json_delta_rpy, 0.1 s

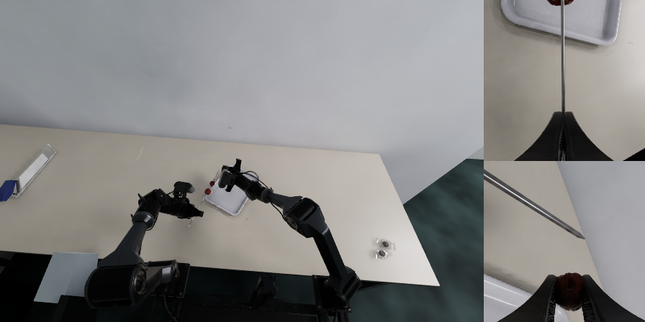R 467 151 102, 69 65 -32, 61 -29 74, 20. L 216 237 141, 25 -39 -89, -28 -91 32, 1. Camera -116 30 919, 62 4 -79, 7 -100 1

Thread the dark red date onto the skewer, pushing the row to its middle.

{"right": {"position": {"x": 3.0, "y": -0.6, "z": 5.8}, "rotation": {"roll": -2.9, "pitch": -5.4, "yaw": 1.2}, "grip": 0.14}, "left": {"grip": 0.00}}
